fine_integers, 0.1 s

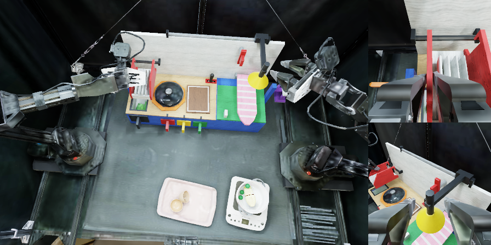R 197 -235 416, 67 67 -31, 70 -71 -2, 40. L 256 251 238, 67 -2 -74, -2 -100 0, 7. Camera -230 26 990, 38 1 -93, 6 -100 1
19679,-23470,41621,-20634,-8311,-14867,4012,25573,25052,23796,29237,-317,11221,696

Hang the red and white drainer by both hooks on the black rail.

20066,-23317,40367,-21003,-8516,-14780,3976,26125,25217,24084,29264,-160,11368,0
